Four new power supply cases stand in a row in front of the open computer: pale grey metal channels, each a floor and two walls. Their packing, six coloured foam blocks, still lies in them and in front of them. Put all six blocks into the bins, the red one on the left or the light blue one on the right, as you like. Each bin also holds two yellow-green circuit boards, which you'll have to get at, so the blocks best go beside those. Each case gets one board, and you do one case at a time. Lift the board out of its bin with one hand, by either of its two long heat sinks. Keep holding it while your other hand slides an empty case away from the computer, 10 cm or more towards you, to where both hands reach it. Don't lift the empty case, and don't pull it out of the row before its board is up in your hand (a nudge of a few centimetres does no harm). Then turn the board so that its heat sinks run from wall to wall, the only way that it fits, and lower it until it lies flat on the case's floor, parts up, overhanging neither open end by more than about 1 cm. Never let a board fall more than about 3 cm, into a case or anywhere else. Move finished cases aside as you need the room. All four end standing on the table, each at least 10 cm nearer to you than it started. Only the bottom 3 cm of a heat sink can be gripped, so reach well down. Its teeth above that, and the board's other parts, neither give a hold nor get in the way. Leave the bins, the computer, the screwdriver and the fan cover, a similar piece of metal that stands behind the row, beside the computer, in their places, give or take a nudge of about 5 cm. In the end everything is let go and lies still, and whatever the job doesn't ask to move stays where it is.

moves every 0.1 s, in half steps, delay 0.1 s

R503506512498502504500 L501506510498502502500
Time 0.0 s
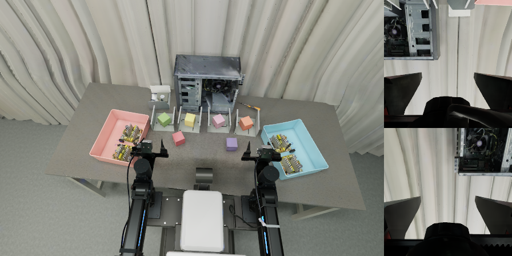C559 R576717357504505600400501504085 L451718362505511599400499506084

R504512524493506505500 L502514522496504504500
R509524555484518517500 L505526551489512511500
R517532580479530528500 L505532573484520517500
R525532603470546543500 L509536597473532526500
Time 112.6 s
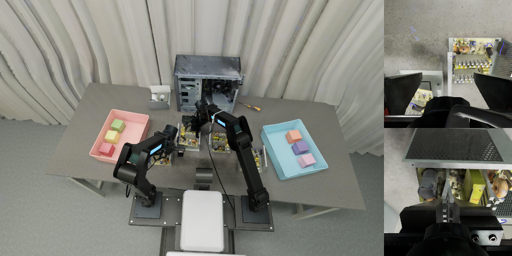C559 R495769402450587501497499400003 L468759361501598519400500506083

R495558506501500472498
R491560507500500462498
R498558504501502472498
R506558499500502484498
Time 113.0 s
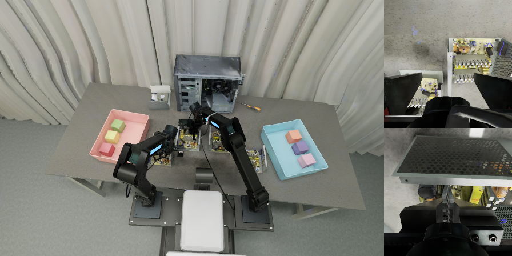C559 R491780402464593500498499400003 L468759361501598519400500506083

R512546503501502492498
R513534511503502494498
R511514511505502494498
R511508511505502494498
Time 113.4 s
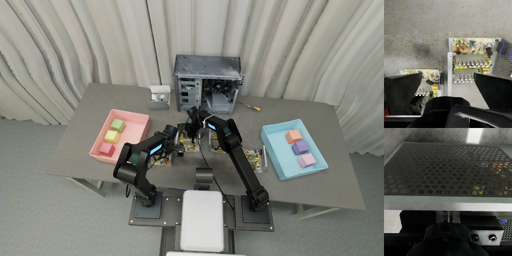C559 R492786401465594499498498400003 L468759361501598519400500506083

R511508509505502494498
R511508507505502494498
R511508507505500494498
R511508509503500494498
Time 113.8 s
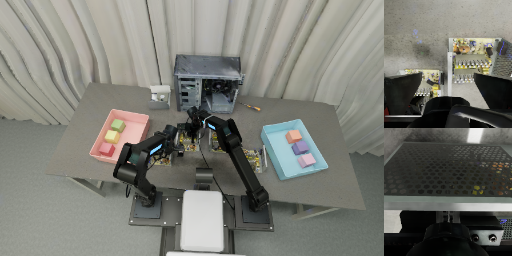C559 R491786401465594499497498400003 L468759361501598519400500506083

R511508507
R512506505
R512506503
R510506503
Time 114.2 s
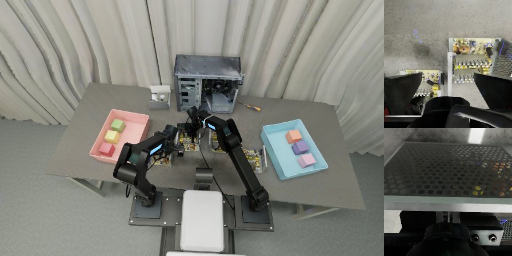C559 R492786402466594500498499400003 L468759361501598519400500506083

R510506503
R508506501
R508504501
R508504501
R508504501
R508504501
R506504501
R506504501
R506504501
R506504501
R504502500
R504502500
R504502500
R504502500
R504502500
R504502500
R504502500
R504502500
R504502500502502498530
R504502500502502498530
R488494497499498506521
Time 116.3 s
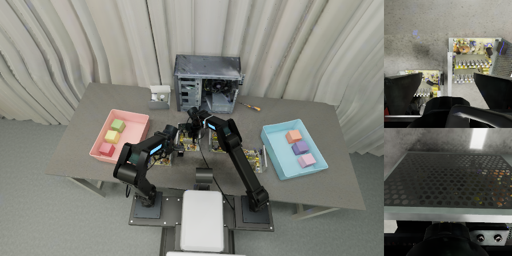C559 R496788404473596503495502400028 L468759361501598519400500506083

R473486491497494514500
R473474489495494514500
R477462492497494512500
R483428492499496506500
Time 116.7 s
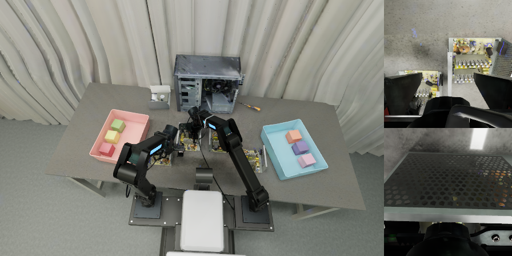C559 R495786403470595501496500400031 L468759361501598519400500506083

R484398495499496506500
R496384484499496506540
R509388471499496506540
R538424439498496504539
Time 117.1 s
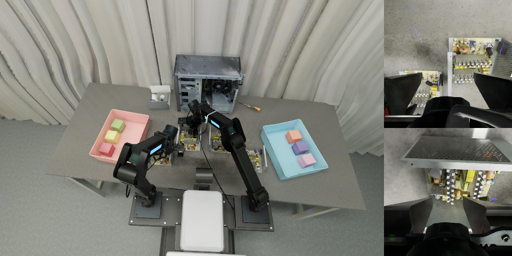C559 R496767402469595503496501400065 L468759361501598519400500506083

R562454421498498504519
R577478409500498504508
R581484409501496506500
R583486407503494508500
